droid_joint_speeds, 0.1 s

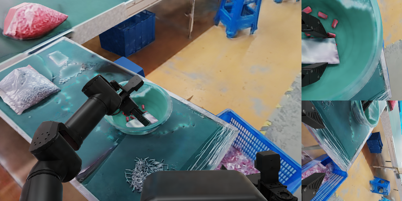R joints 33 -25 -18 -160 -57 64 -28, 365 -227 113, 79 14 -60, 16 -99 -2, 108. L joints -71 20 -65 -49 21 47 -55, 628 93 24, 16 -44 -88, -86 -51 10, 66. Camera -26 47 862, 67 2 -74, 0 -100 -2

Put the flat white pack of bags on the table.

[0.00, 0.00, 0.00, 0.00, 0.00, 0.00, 0.00, 0.00, -0.06, 0.13, 0.03, -0.28, 0.04, 0.21, -0.05, 0.77]
